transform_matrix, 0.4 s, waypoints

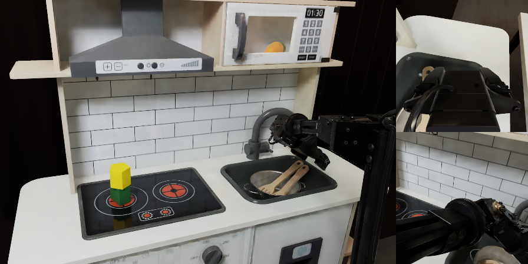R 314 -206 58, 9 -77 -64, -99 -15 4, 47. Camera -199 332 394, 84 -39 -37, -41 -91 4
matrix: 0.122 -0.989 0.090 0.314 -0.626 -0.147 -0.766 -0.206 0.770 0.037 -0.636 0.058; gripper: 0.047

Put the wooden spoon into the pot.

matrix: 0.092 -0.990 0.108 0.278 -0.631 -0.141 -0.763 -0.251 0.771 0.002 -0.637 0.096; gripper: 0.050
